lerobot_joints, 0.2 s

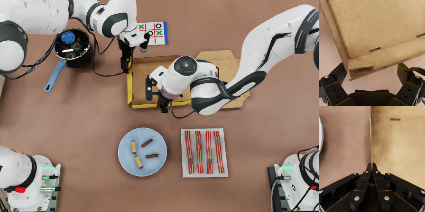R joints 15 42 43 -119 -51 157 0, 289 28 31, 2 25 -97, 100 5 4, 4. L joints -16 39 -22 -101 10 122 58, 473 169 46, -26 6 -96, -95 16 27, 86. Camera -108 16 1032, 36 1 -93, 0 -100 -1
{"right_j1.pos": 14.8, "right_j2.pos": 41.9, "right_j3.pos": 42.9, "right_j4.pos": -119.1, "right_j5.pos": -50.8, "right_j6.pos": 156.7, "right_j7.pos": 0.3, "right_grip.pos": 4, "left_j1.pos": -16.4, "left_j2.pos": 39.3, "left_j3.pos": -22.3, "left_j4.pos": -100.5, "left_j5.pos": 9.7, "left_j6.pos": 122.0, "left_j7.pos": 57.9, "left_grip.pos": 98}

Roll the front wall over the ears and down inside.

{"right_j1.pos": 14.8, "right_j2.pos": 41.9, "right_j3.pos": 42.9, "right_j4.pos": -119.1, "right_j5.pos": -50.8, "right_j6.pos": 156.7, "right_j7.pos": 0.3, "right_grip.pos": 0, "left_j1.pos": -17.3, "left_j2.pos": 41.3, "left_j3.pos": -22.1, "left_j4.pos": -99.2, "left_j5.pos": 6.4, "left_j6.pos": 124.3, "left_j7.pos": 50.2, "left_grip.pos": 98}
